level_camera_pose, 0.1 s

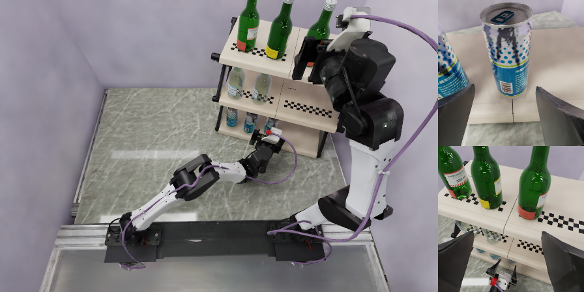R 248 388 490, -2 10 100, 100 0 2, 85. L 230 854 572, 32 -2 95, 95 6 -32, 77. Camera 949, 2 86 51, 100 -2 0
R562597372498510600600500502085 L557714393532498595595506468077

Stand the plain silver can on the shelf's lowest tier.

R562597372498509600600500502085 L555707382530493595595502470086
